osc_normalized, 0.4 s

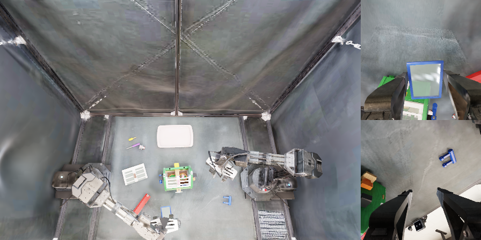R -2 -215 150, -28 -4 -96, -59 -78 21, 35. L -184 48 89, 29 -18 -94, -8 97 -21, 49. Camera -208 8 1243, 44 -2 -90, 0 -100 3

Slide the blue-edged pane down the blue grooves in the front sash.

[-0.035, 0.052, -0.010, -0.075, 0.099, -0.249, -0.14, 0.119, -0.324, 0.007, -0.016, -0.232, -0.169, 0.79]
